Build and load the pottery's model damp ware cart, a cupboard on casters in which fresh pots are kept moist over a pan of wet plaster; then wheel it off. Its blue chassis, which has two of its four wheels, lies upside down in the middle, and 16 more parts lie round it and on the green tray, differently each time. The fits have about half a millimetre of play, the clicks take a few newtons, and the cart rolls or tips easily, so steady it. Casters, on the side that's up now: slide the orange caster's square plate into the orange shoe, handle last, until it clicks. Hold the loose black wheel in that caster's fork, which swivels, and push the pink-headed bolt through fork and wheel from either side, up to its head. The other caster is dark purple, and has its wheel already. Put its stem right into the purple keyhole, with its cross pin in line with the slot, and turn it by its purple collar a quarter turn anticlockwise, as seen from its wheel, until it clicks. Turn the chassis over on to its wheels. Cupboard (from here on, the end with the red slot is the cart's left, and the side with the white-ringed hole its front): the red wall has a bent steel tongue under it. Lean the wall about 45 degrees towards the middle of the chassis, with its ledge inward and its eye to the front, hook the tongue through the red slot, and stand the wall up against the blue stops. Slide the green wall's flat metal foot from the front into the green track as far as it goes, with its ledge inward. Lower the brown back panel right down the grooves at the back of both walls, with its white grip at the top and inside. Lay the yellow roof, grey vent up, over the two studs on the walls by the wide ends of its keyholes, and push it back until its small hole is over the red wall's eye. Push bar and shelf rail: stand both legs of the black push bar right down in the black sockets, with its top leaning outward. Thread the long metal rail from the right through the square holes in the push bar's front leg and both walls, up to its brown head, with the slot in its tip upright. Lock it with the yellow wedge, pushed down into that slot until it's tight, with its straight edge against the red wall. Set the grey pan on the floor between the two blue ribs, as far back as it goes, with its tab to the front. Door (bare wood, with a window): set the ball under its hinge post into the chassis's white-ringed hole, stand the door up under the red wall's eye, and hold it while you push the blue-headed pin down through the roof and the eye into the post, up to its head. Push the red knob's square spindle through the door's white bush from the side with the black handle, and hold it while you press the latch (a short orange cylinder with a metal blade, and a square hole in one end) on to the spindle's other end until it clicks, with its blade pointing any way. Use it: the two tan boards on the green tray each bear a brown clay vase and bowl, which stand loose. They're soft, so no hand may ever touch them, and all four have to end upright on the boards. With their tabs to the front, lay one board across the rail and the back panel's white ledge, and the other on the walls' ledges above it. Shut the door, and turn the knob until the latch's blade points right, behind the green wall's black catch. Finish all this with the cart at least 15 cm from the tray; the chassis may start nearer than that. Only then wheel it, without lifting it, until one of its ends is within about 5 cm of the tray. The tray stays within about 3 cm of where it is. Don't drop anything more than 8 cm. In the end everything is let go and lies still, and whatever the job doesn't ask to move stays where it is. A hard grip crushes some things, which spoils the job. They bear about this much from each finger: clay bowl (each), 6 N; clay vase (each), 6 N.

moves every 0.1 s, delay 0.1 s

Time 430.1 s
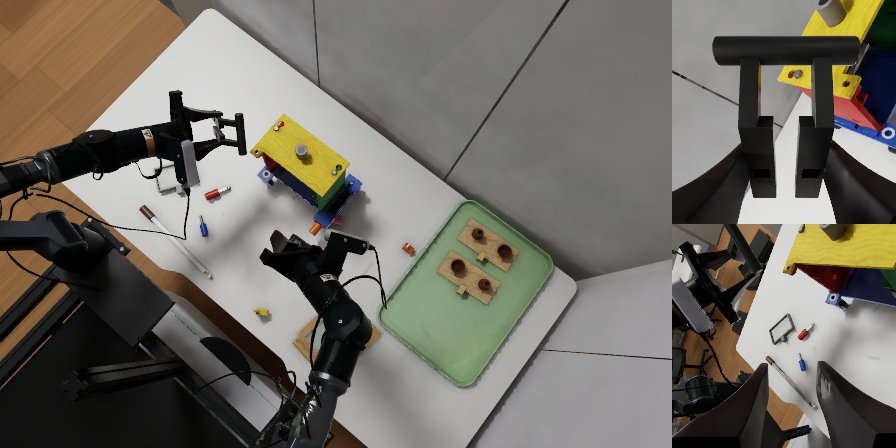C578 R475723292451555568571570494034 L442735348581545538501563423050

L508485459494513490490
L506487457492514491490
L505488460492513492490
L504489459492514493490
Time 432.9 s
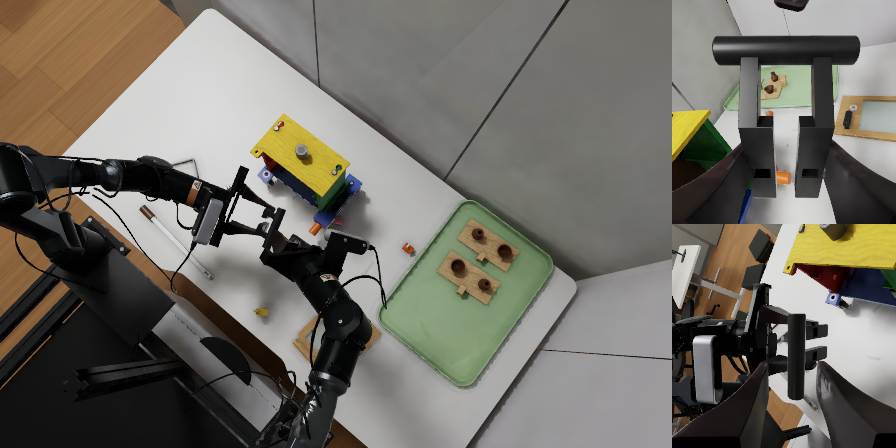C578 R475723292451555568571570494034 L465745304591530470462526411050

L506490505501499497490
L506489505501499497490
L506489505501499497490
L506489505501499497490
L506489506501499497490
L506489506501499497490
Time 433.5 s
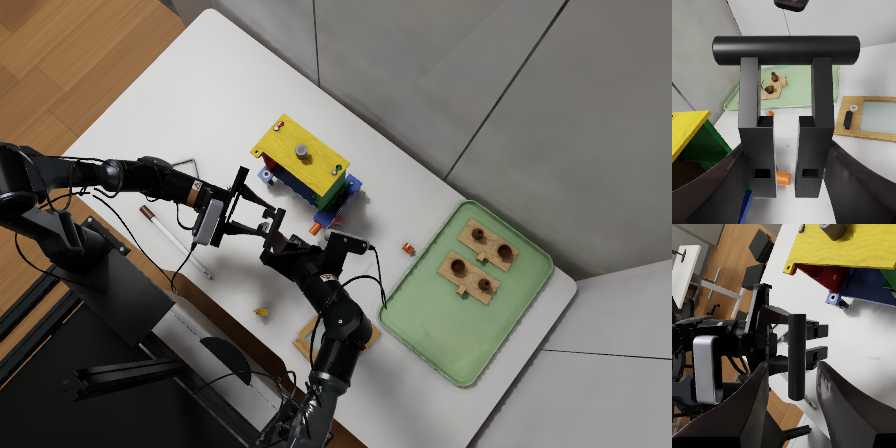C578 R475723292451555568571570494034 L465745303591529470462527411050

L504491505501499497490
L503493505
L503493505
L503494504
L503494504
L503494504
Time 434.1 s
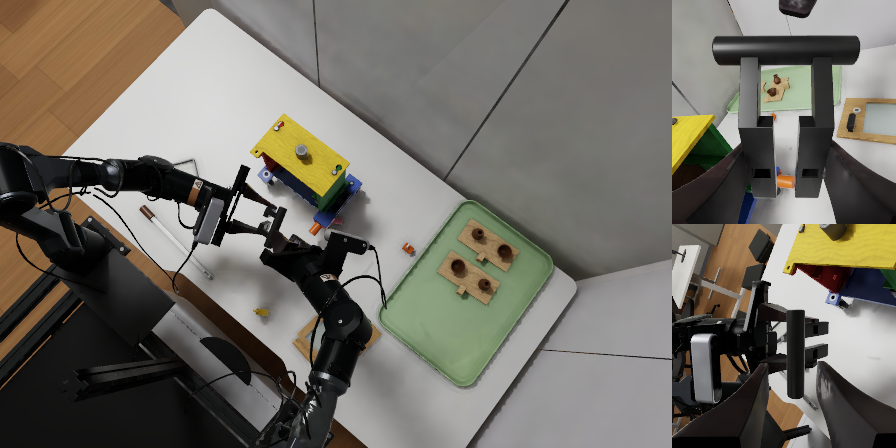C578 R475723292451555568571570494034 L466744304591529470463527411050

L503494504
L503494504
L502494503
L502494503
L502495503
L502495503
L502494503
L502495503
L502495503
L502495503
R497505504 L502495503
R494510507500501501500 L502495503
R491513510 L502495503
R491513511 L501496503
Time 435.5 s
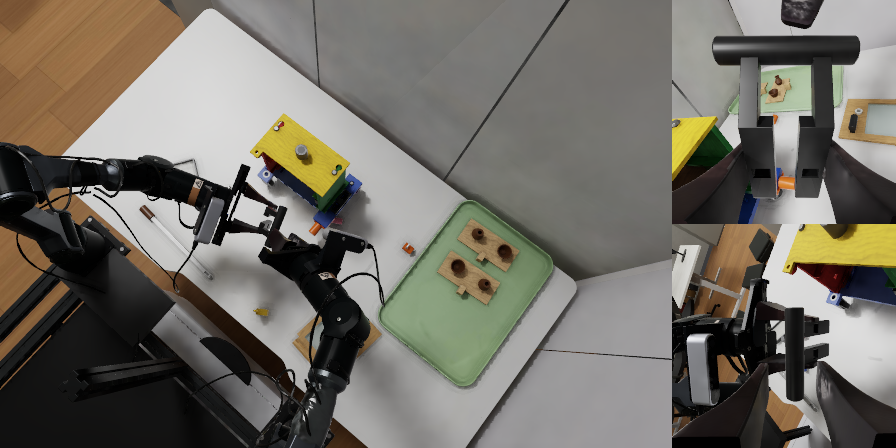C578 R474724293451555567571571494034 L466744304591528471463528411050

R494509509 L501497502
R495507508 L500498501
R495506507 L500498501
R495506507
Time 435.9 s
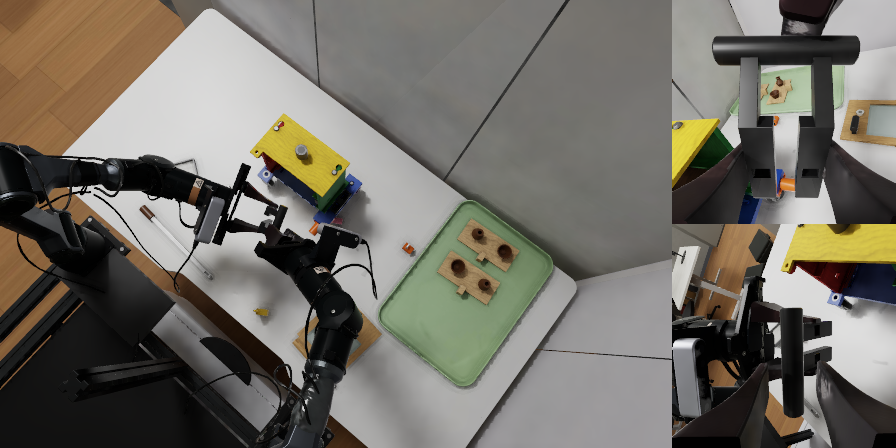C578 R471727296451555568570571494034 L466743304592528471463529412050

R495506507 L500498501
R496506507 L500498501
R496505506
R496504505
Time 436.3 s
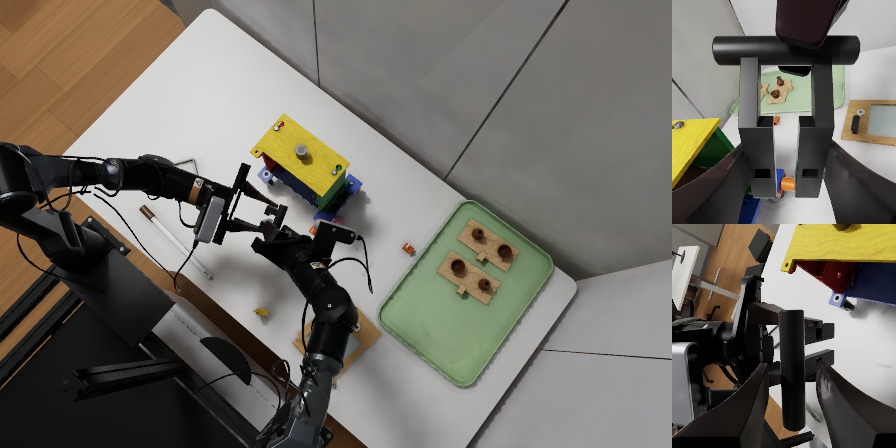C578 R470729298451555568570571494034 L466743305592528471463529411050

R497502504501500500465
R499501502501500500465
R500501501500501500480
R500501500500501500485
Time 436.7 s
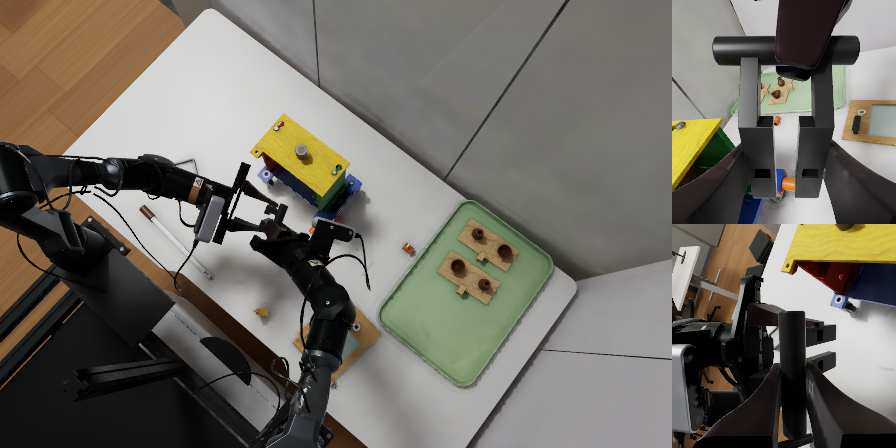C578 R469730299451554568570571494016 L467743305592527471464529411050

R500501500500501500485
R500501500500501500485
hold
hold
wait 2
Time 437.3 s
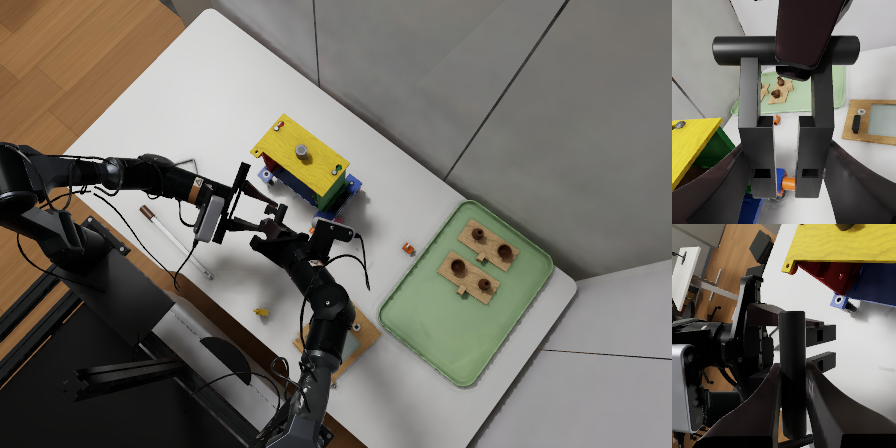C578 R469730299451554568570571494016 L466743305592528471463529412050

L501497501500500499516
L502495503500500499516
L502495503500500499514
R499498501 L501499502
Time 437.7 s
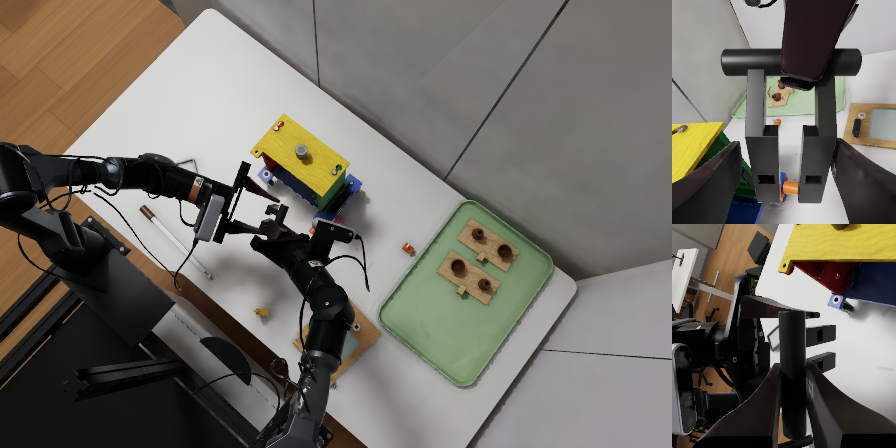C578 R469731299452555569570571493016 L467741305592526471464528411064

R498497500 L499503501
R499497500 L499504500
R499498501 L499504500
R499498500 L499504501
R499497500 L499504501
R499497501 L499504501
R499497500 L498505501
R499498500 L498504500
R500498500 L499505500
R499497501 L499505501
R499498500 L499505501
R500497500 L499504501
R499498500 L498505500
R499498500 L499505501
R500497500 L499505501
R499498500 L499504500
R499498500 L498504500
R499497500 L499505501
R499498500 L499505501
R500498500 L498505501
R500497500 L499505501
R499498500 L499505501
R500498501 L499505501
R504493495 L491502504
R508489489 L484500508
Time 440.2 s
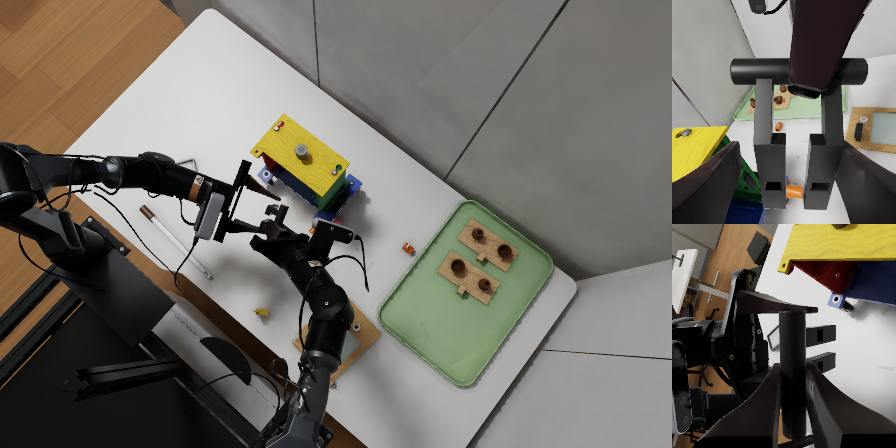C578 R469731299452555569570571492016 L467740305592525471464528411064

R520488484498501501490 L476500513503498502500
R529490480495503501490 L472504516505495503500
R536495479492505502490 L478511517507493506500
R539497481491507503490 L485517515510492508500
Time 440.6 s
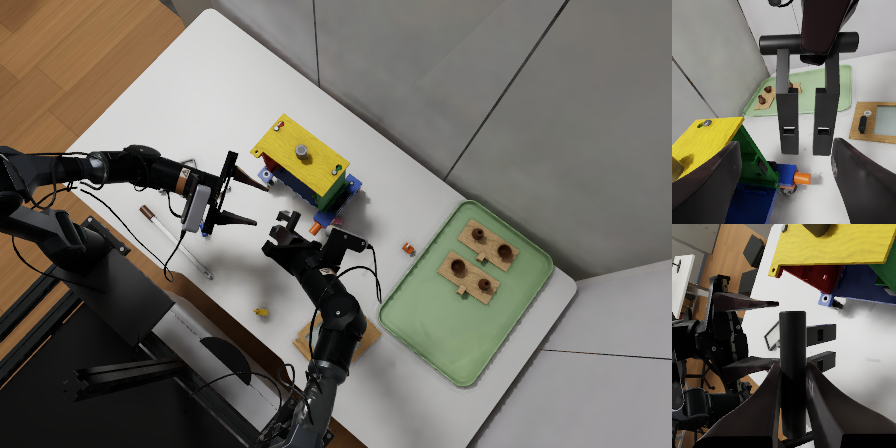C578 R476729295454556568568572487016 L461738310593525474467531411065

R537498483491507503490 L490521515511491509500
R538500489490507503490 L492524516512490510500
R540503494490508504490 L493525516511490511500
R542506498489508504490 L493525515511490512500
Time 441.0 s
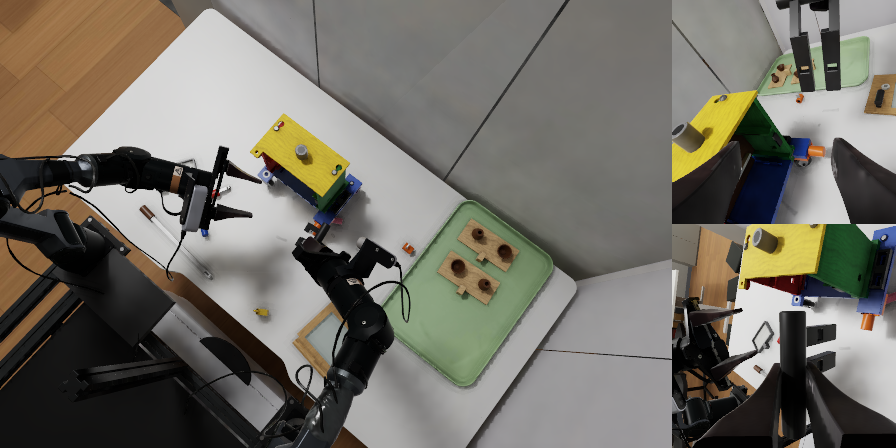C578 R489729291458562567563573473016 L459742315593533485472539412065

R536511510491507504490 L490527514511490513500
R530513522493505503490 L488528512510491514500
R526514530495503502490 L487529512510491515500
R520515535497502501490 L485530510509492516500
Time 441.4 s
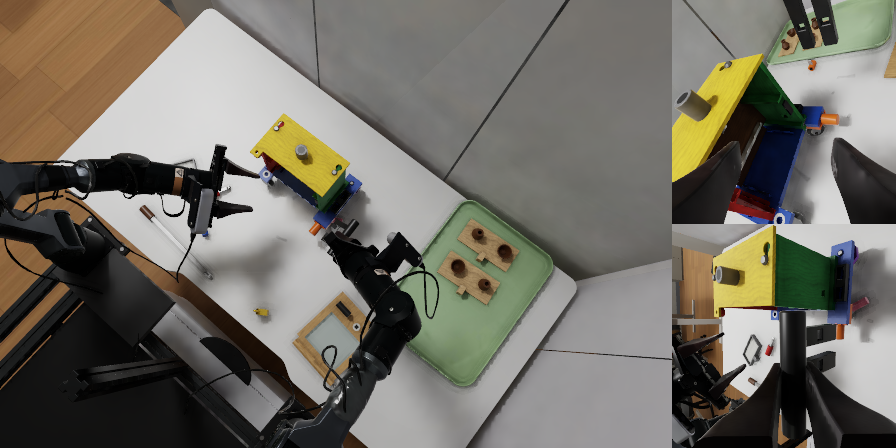C578 R501733295461566564557572460016 L457747319590544499476546414065

R514516537 L483531508509493517500
R510517539499501499490 L481531507509494517500
R507519539 L477533504509495520500
R505521539 L473536502508495522500
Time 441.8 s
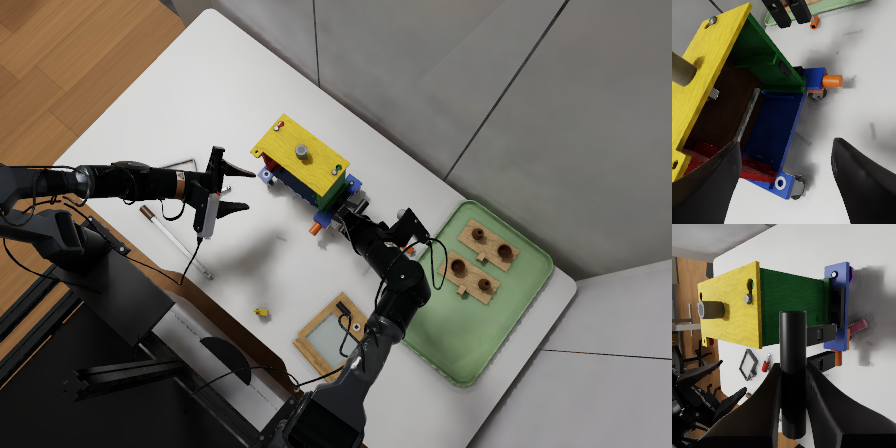C578 R505740307461568563555572457016 L453754322582556510475550417065

R504516529 L475531500506496519500
R501516523 L470532497505498521463
R499516520 L466534494505499524463
R498514516 L459536490504500527476
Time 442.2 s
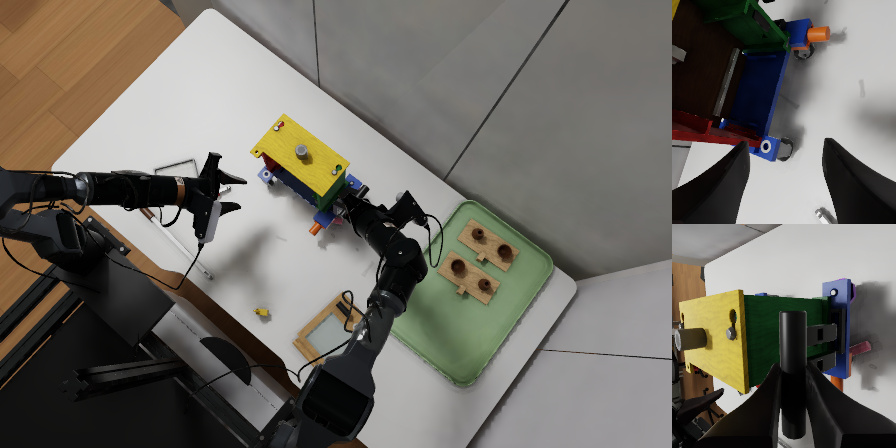C578 R506748315462569562555571455016 L447761322570570517469550419043

R497512511 L455536488503501528495
R499505507 L464527490502501522500
R499501504 L463525487501503522500
L460525484499504523500
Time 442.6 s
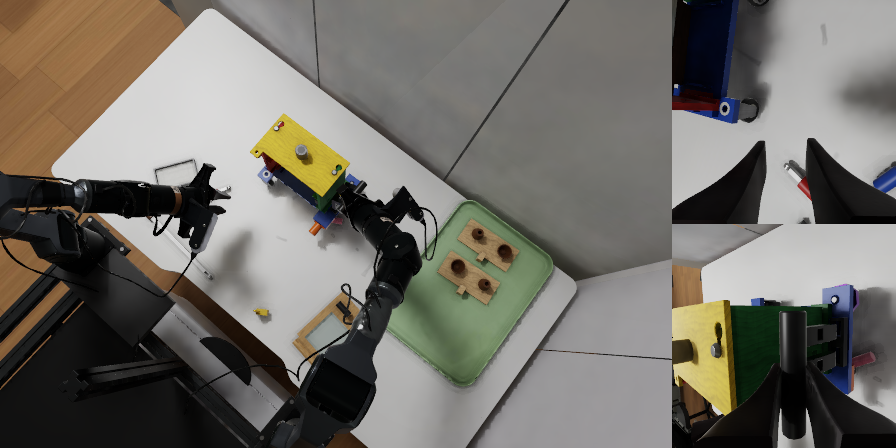C578 R505752318462569562555571456016 L437769319554582519459545421029

L465522486500504520500
L461522483499505521500
L458521480498505522500
L461519482498505520500
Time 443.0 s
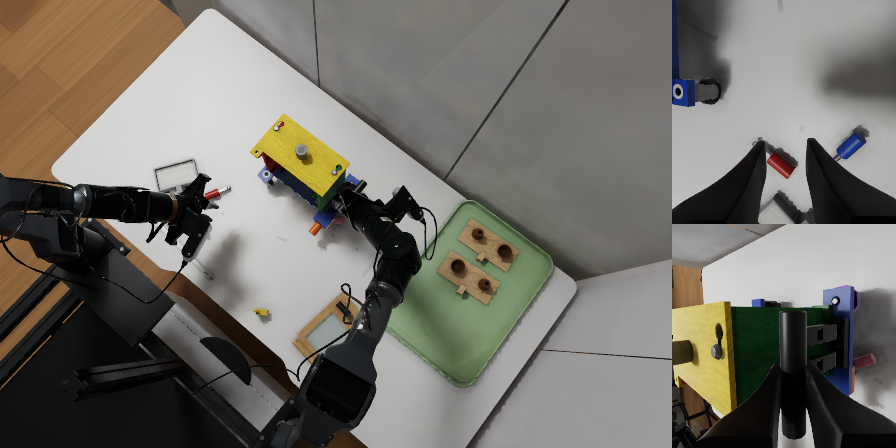C578 R505752319462568563555571456016 L428774315537591517448535422029

L458518480497506521500
L456517479496507521500
L461514481496507519500
L462513482496507518500
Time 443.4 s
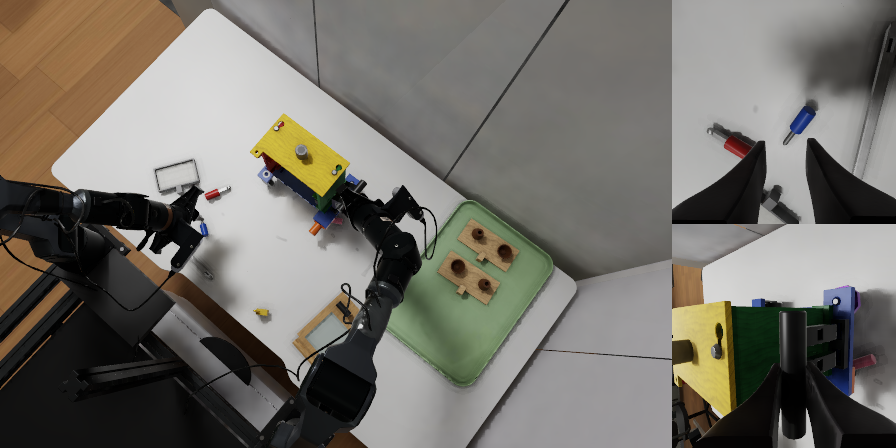C578 R505752319462568563556571457016 L419777309522597512439523424029

L465511483497506517500
L466511484497506516500
L472509489498505513500
L474510491498505512500
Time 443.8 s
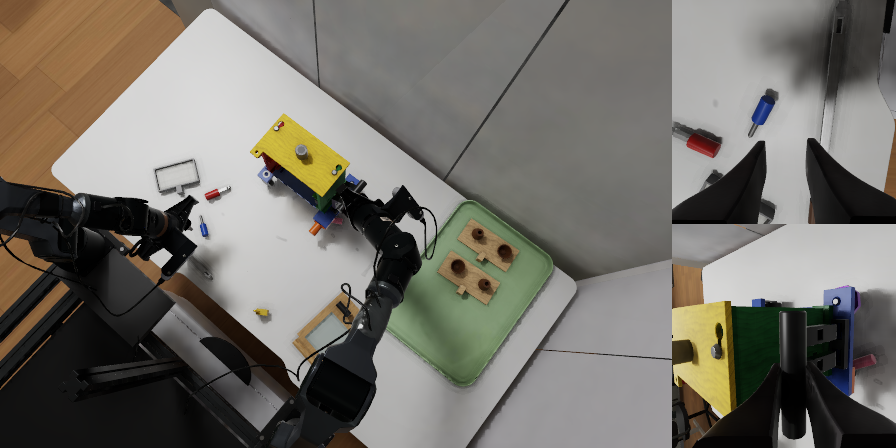C578 R505752319462568563556571457016 L413779305511599508434513426029

L476511492498504511500
L476512492498504511500
L476512493498504511500
L478510494499504510500
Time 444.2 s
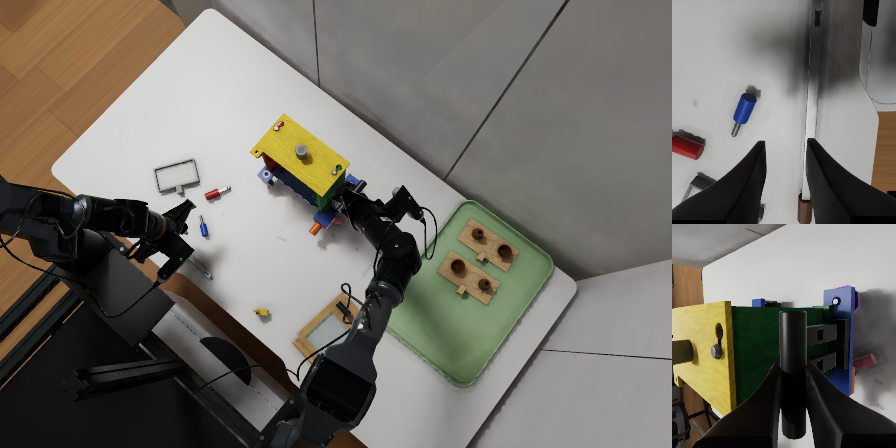C578 R505752319462568563556571457016 L410780303507600506432509427029

L480511496499503509500
L482513497499503508500
L483515498499502507500
L485512498500502506500
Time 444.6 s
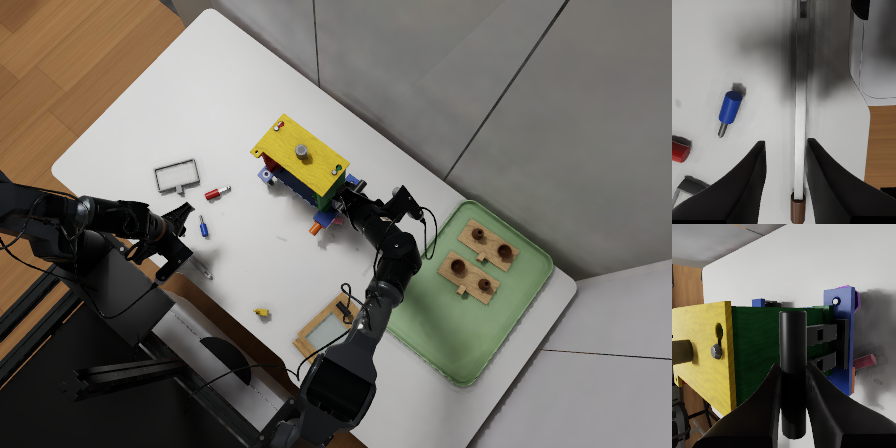C578 R505752319462568563556571457016 L408782302504600505431506428029

L487509499500502505500
L488507499500502505500
L487506499500502506500
L487506499500502506500
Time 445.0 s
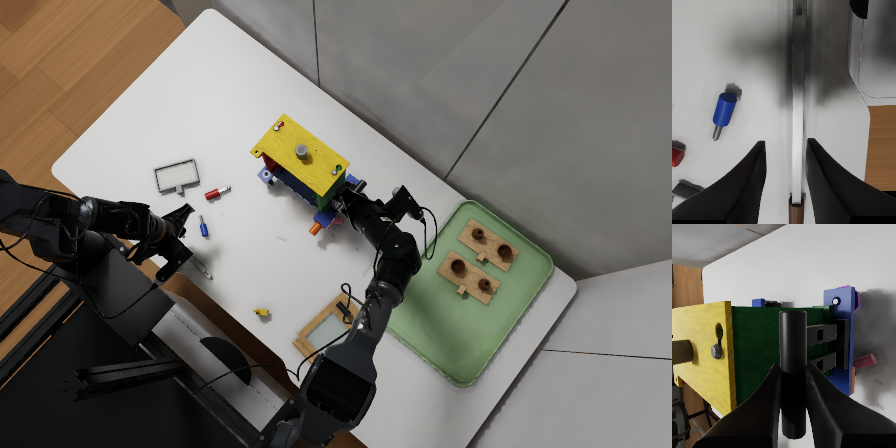C578 R505752319462568563556571457016 L407783302503600505431506428029

L487506499500502506500
L487505499500502506500
L487505499500502505500
L487505499500502505500
L487505499500502505500
L488505499500502505500
L488505499500502505500
L490504499500502505500
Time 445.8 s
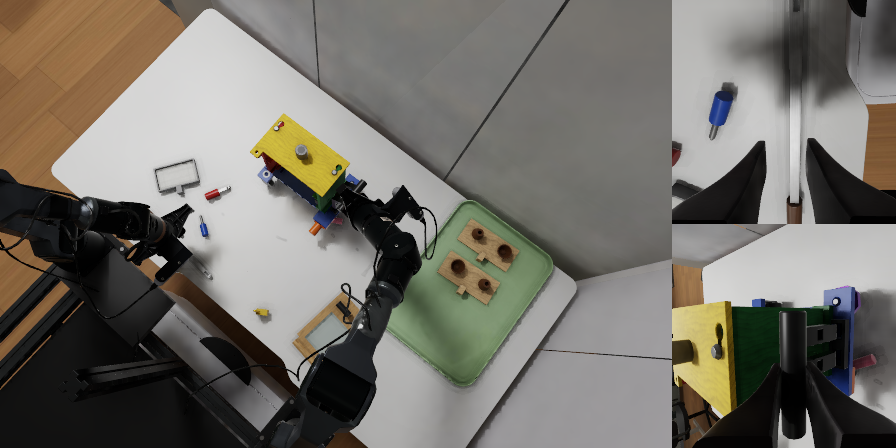C578 R505752319462568563556571457016 L407784302503600504431505428029

L490504500500502505500
L490504500500502504500
L491503499500501504500
L491503499500501504500
L491503500500501504500
L491503500500502504500
L491503499500502504500
L491503499500501504500
L491503500500501504500
L491503500500501504500
L491503499500502504500
L491503499500502504500
L491503500500501504500
R501503500499501501490 L491503500500501504500
R502505500 L491503499500501504500
R502506500 L491503499500501504500
R502507500 L491503500500502504500
R502508500 L491503500500502504500
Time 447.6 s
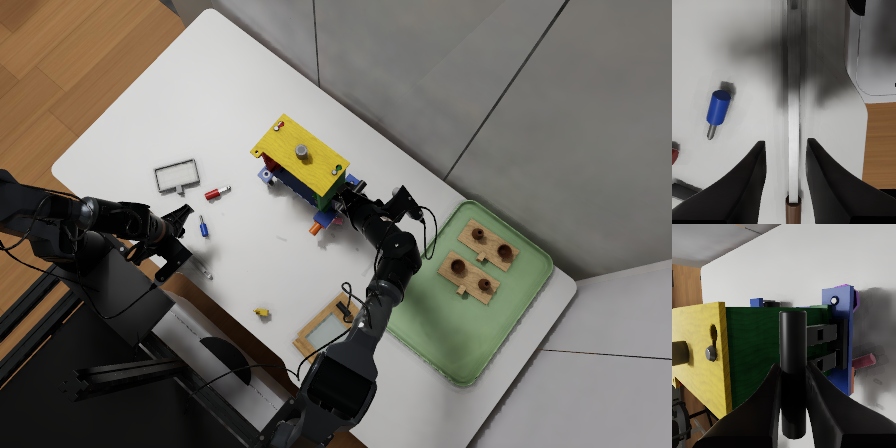C578 R505753319462568562555571456016 L406784302502600504430505428029

R502508500 L491503499500502504500
R502509499 L491503499500501504500
R502511498 L491503500500501504500
R501511497 L491503500500501504500
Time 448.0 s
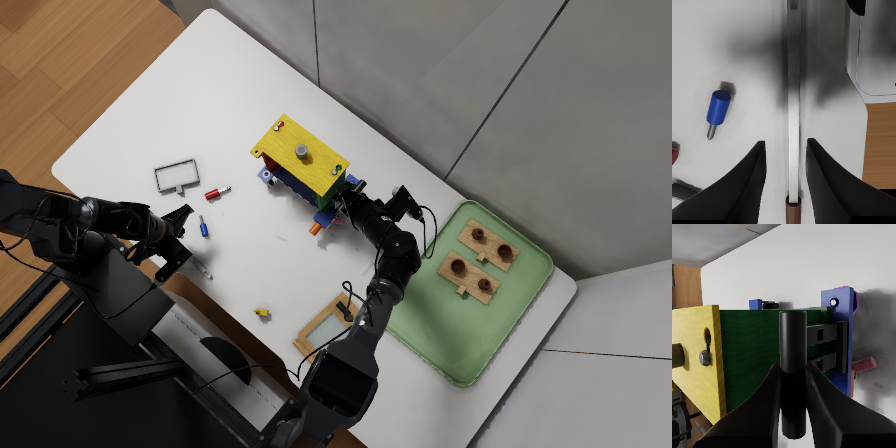C578 R505755320462568563555571457016 L406784302502600504430505428029

R501512497 L491503499500502504500
R501515496 L491503499500502504500
R501515496 L491503500500501504500
R500518494 L491503500500501504500
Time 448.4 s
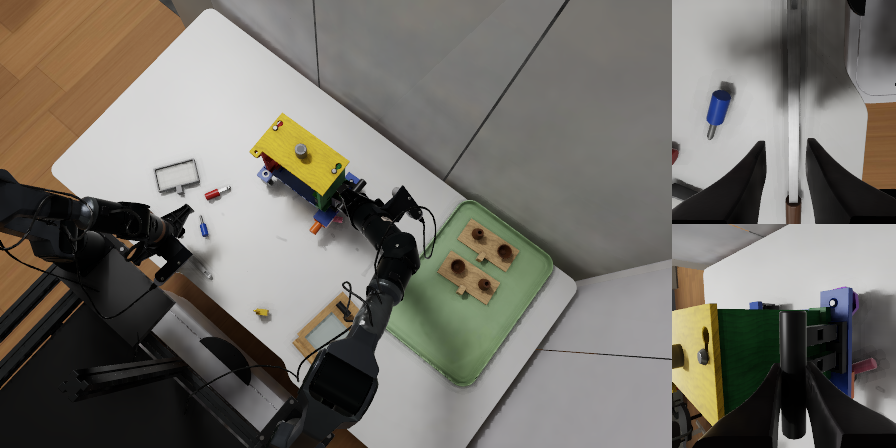C578 R505755320462567564555572458016 L406784302502600504430505428029

R500520493496500500490 L491503500500501504500
R500523492495499500490 L491503499500501504500
R500523491494499501490 L491503499500501504500
R500523491494500501490 L491503500500501504500
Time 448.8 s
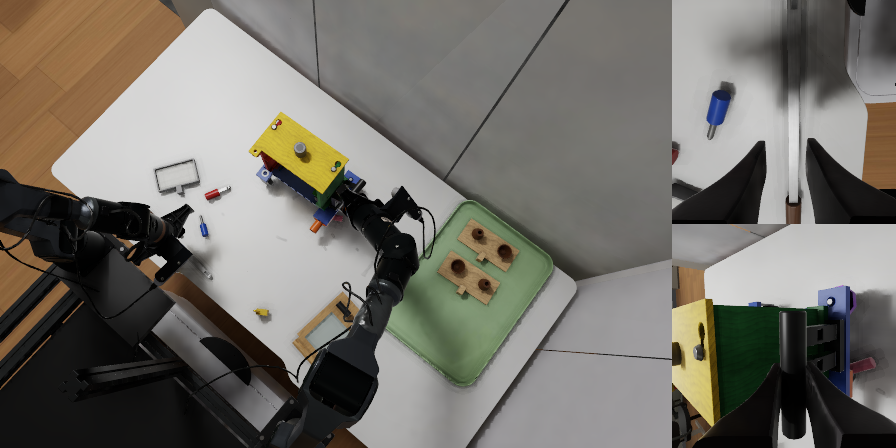C578 R505755320462566565555572459016 L406784302502600504430505428029

R500522491494500501490 L491503500500502504500
R500520493495500501490 L491503499500502504500
R501517493496500501490 L491503499500501504500
R501514494496500501490 L491503500500501504500
R501512495497500501490 L491503500500501504500
R501512495497501501490 L491503499500502504500
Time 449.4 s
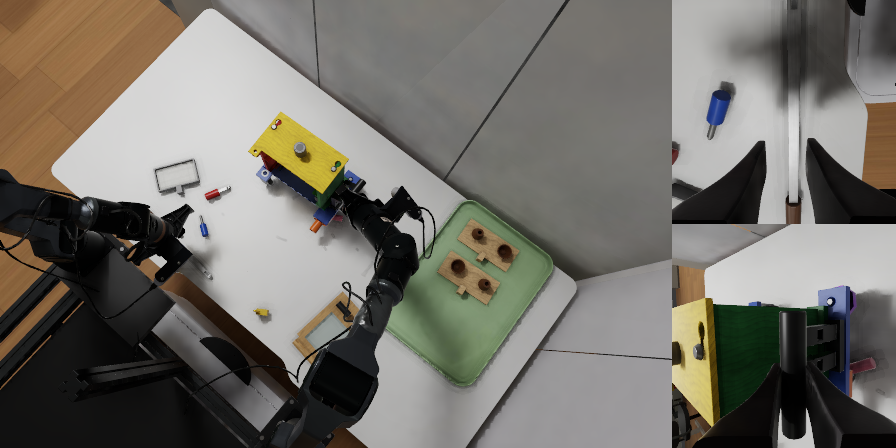C578 R505755320462566565555572459016 L406784302502600504430505428029

R501512495497501500490 L491503499500502504500
R501513495496501500490 L491503500500501504500
R501513494496501501490 L491503500500501504500
R501512494496501501490 L491503500500501504500
R501513494496501501490 L491503499500502504500
R501513494496501501490 L491503499500501504500
R501513494496501501490 L491503500500501504500
R501512494496501501490 L491503500500501504500
R501513494496501501490 L491503499500502504500
R501512495497500501490 L491503499500502504500
R501512495497500500490 L491503500500501504500
R500512495497500501490 L491503500500501504500
R500512495497500501490 L491503499500501504500
R500512495496500501490 L491503499500501504500
R500512495497500501490 L491503500500502504500
R500512495497500501490 L491503500500502504500
R501512495497501500490 L491503500500502504500
R500512495497500501490 L491503499500501504500
R500512495497500501490 L491503499500501504500
R500512495497500501490 L491503500500501504500
R500512495497500501490 L491503500500502504500
R500512495497500501490 L491503499500502504500
R499512495497500501490 L491503499500501504500
R499511495497500500490 L491503500500501504500
R500510496497500500490 L491503500500501504500
R501508497 L491503499500502504500
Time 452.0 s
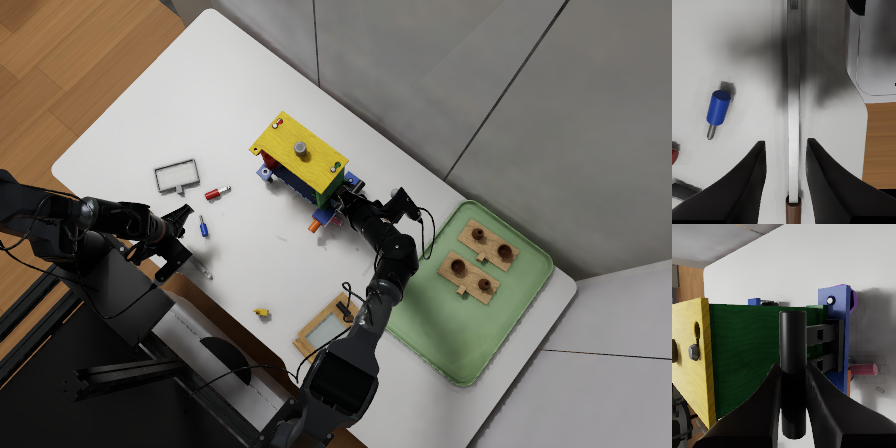C578 R504757320461567564555572458016 L406784302502600504430505428029

L491503499500501504500
R501497500 L491503500500501504500
R501497500 L491503500500501504500
R501497500 L491503499500502504500
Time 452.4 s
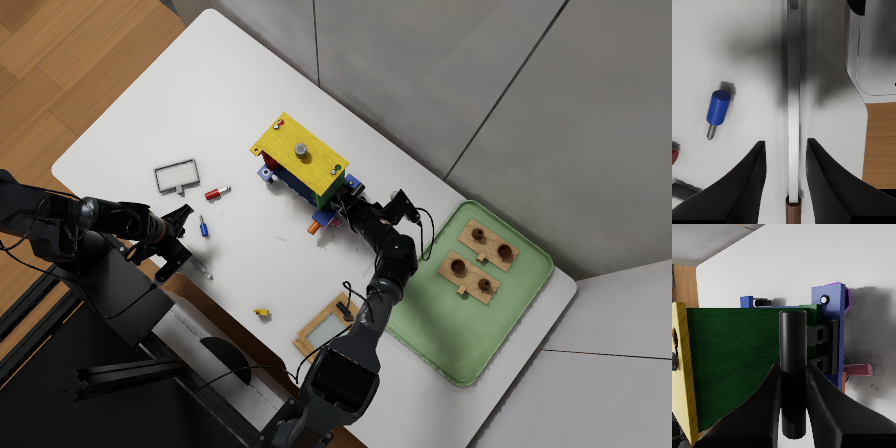C578 R504759319461568563554572456016 L406784302502600504430505428029

R501497500500500499514 L491503499500502504500
R501497500500500499514 L491503500500501504500
R501497500500500499512 L491503500500501504500
R501496501 L491503499500501504500
R501495501 L491503499500501504500
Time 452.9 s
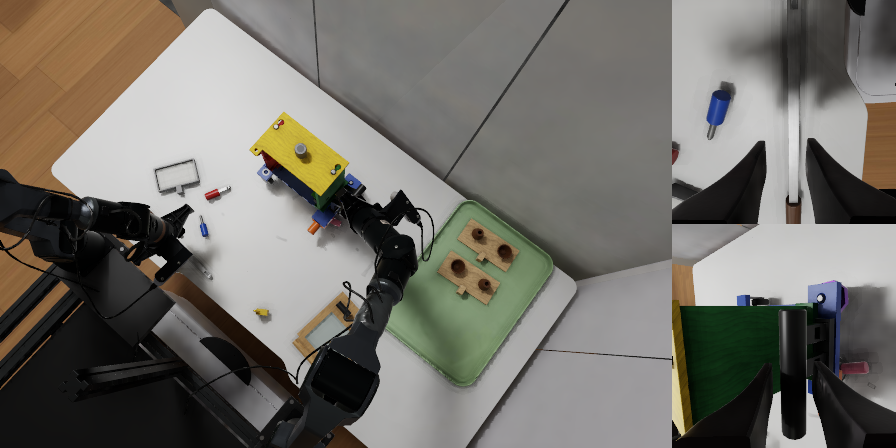C578 R505760319462569562555571455029 L406784302502600504430505428029

R501495501 L491503500500501504500
R501495502 L491503500500502504500
R501495502 L491503499500502504500
R501495502 L491503499500501504500
R501495502 L491503500500501504500
R501495502 L491503500500501504500
R501495502 L491503499500502504500
R501495501 L491503499500501504500
R501495501 L491503500500501504500
R501496501 L491503500500502504500
R500496501 L491503499500502504500
R500496501 L491503499500501504500
R500496501 L491503500500501504500
R501496501 L491503500500501504500
R501496501 L491503499500502504500
R500496501 L491503499500501504500
R500496501 L491503500500501504500
R500496501 L491503500500502504500
R500496501 L491503499500502504500
R500496501 L491503500500501504500
R501496501 L491503500500501504500
R501496501 L491503499500501504500
R501497501 L491503499500501504500
R500497501 L491503500500501504500
R500498501 L491503500500502504500
R500498500 L491503499500502504500
R500498500 L491503499500501504500
L489512499500501505500
L487519499499502506500
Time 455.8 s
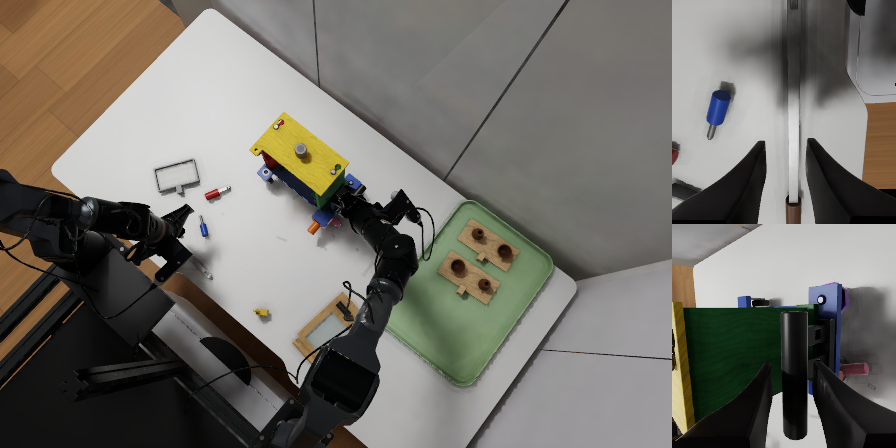C578 R505759319462569562555571456029 L406784302502600504430504428029

L487518499499502506500
R500498500 L490517499500502504500
L492516499500501503500
L492516500500501503500
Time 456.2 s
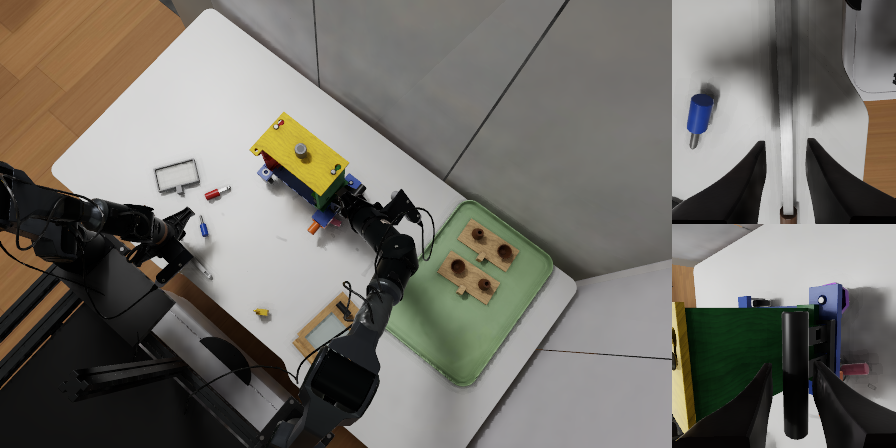C578 R505759319462568562555571456029 L405789301499600504430502429029

L492514501500501503500
L492510501500501504500
L491510501500501504500
L491510501500501504500
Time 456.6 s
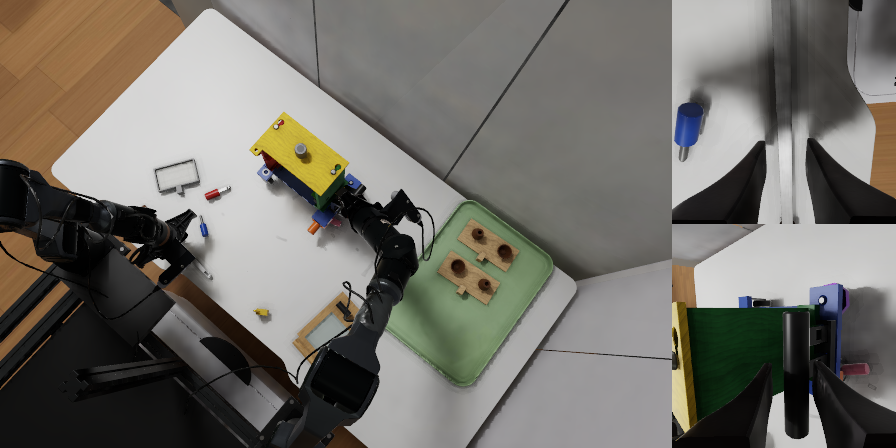C578 R505759319462568562555571456029 L405793301499600503430502429029

L492511501500501503500
L492511501501501503500
L491508501501501503471
L491505501501501503471
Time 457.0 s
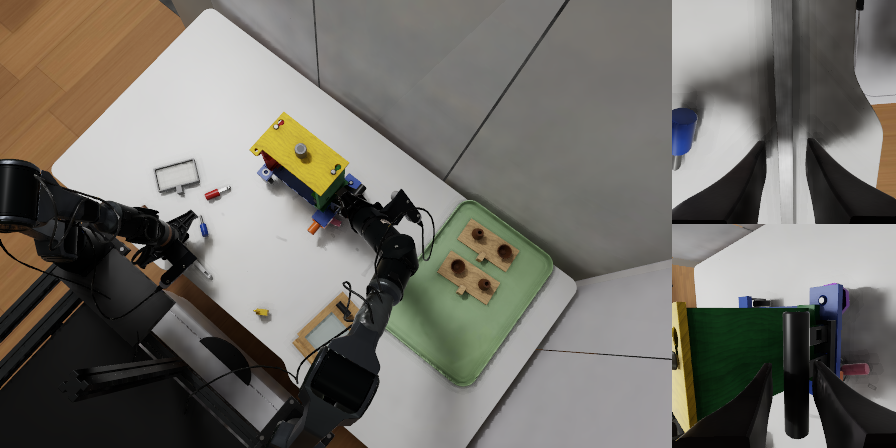C578 R505759319462568562555571456029 L405795301499600503430502429022

L491503500500502503485
L491503500500502504491
L491503500500502504491
L491503500500501504491
L491503500500501504491
L491503500500501503491
L491503500500501503491
L491503500500501504491
L491503500500502504491
L491503500500502504491
L491503500500501504491
L491503500500501504491
L491503500500501504491
L491503500500501504491
L491503500500501504491
L492503500500501503491
L493503500
R503494495 L493495500500501503491
R506489491 L493487500500502503491
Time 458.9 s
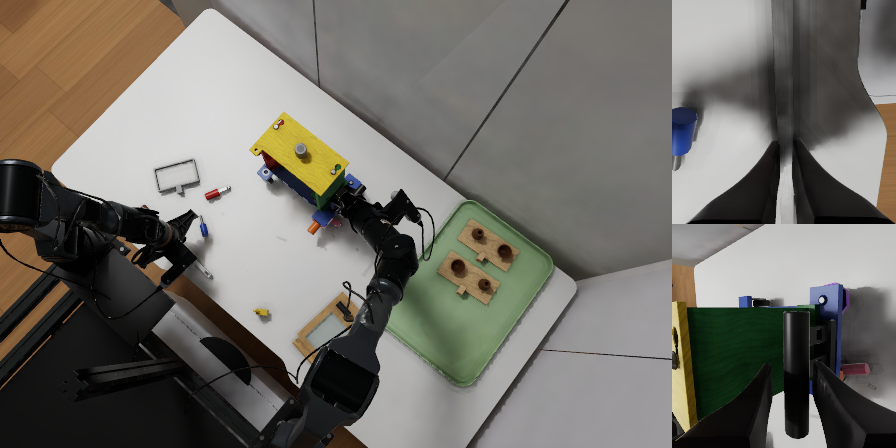C578 R505759319462568562555571456029 L405795301499600504430502429010

R507480484500499500507 L500481499501506502491
R506475478500499500507 L509478499501510500491
R494471479500497499500 L518480498502514498491
R483471482499495498500 L521482497502516497491
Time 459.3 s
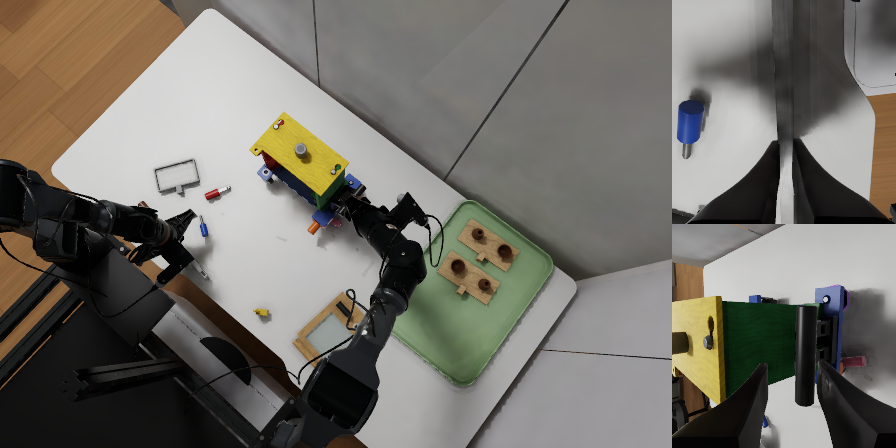C578 R507750315462567564556571459035 L405791302498600505426502433010

R479476486499494498500 L519485497502515497491
R471479488499493498500 L519485498503516497491
R467479490499492498500 L519485498503517497491
R463479490499492497500 L521484498503518496491
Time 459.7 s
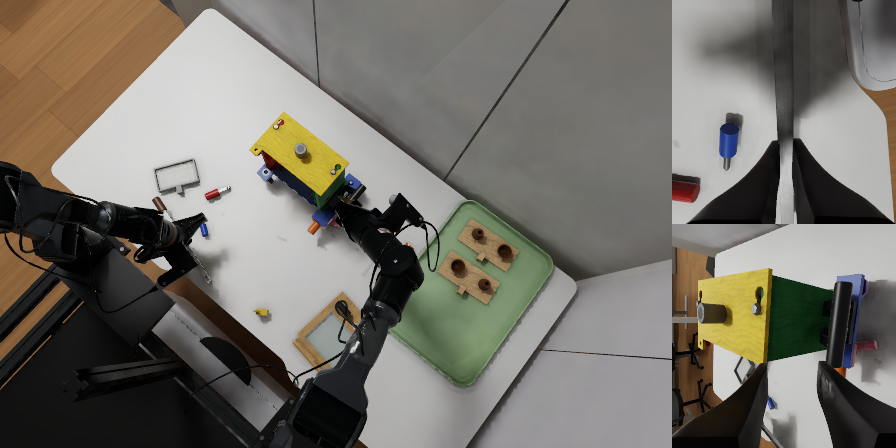C578 R502741311460567563561570463035 L411787301501600506418504443010

R474488493499494498500 L515488498502513497491
R472493491500494498500 L515487498503513497491
R467497489500492497500 L517486497504515497491
R462498487501491496500 L520484497504516497491
